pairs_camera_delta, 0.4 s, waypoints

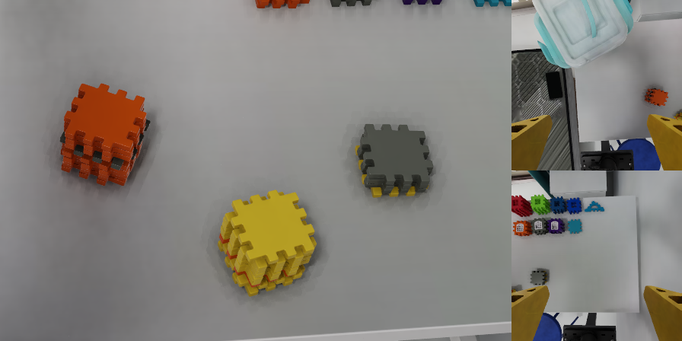R 392 -208 757, -25 12 96, 97 -1 25, 94. L -271 -192 588, -20 12 97, 98 0 20, 94. Camera 721, 19 -56 -81

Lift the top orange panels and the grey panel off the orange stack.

L: position x=+110 y=+67 z=+111 rotation rx=-26.0 ry=+5.0 rz=+7.3
